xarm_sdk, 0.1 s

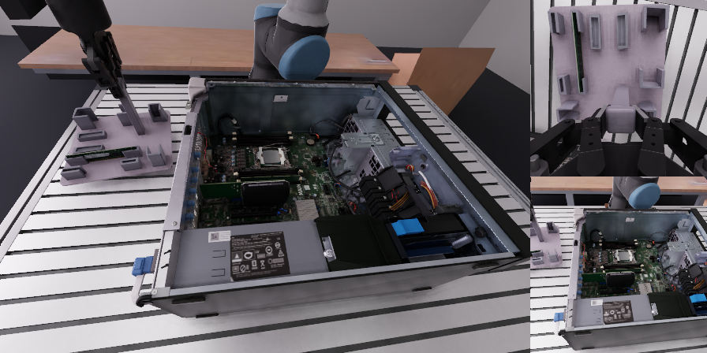R 403 -152 160, -1 1 -100, -70 -72 0, 26. Camera 631 313 414, -57 -26 -78, -50 87 7
arm.set_servo_cartesian([402.9, -152.1, 160.3, -179.9, 0.5, -44.2])
arm.set_gripper_position(257)

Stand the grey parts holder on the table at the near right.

arm.set_servo_cartesian([343.2, -207.1, 155.4, -179.7, -0.1, -51.6])
arm.set_gripper_position(0)
